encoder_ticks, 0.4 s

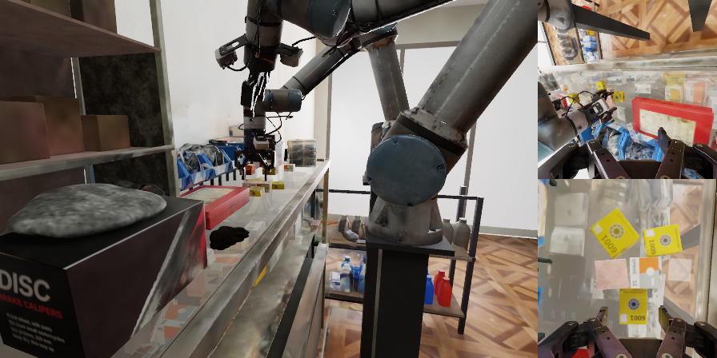R joints 111 -71 113 -132 -90 -72, 445 4 55, 0 0 -100, -100 -6 0, 74. L joints 79 -119 133 -130 -118 -17, 363 252 293, 31 -53 -79, 9 84 -54, 74. Camera 105 1018 264, 27 -94 -19, -96 -27 0
3312,1239,3335,549,1020,1233,74,2948,690,3560,568,709,1858,74

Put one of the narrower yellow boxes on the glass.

3312,1280,3354,490,1020,1230,74,2948,690,3560,568,709,1858,73
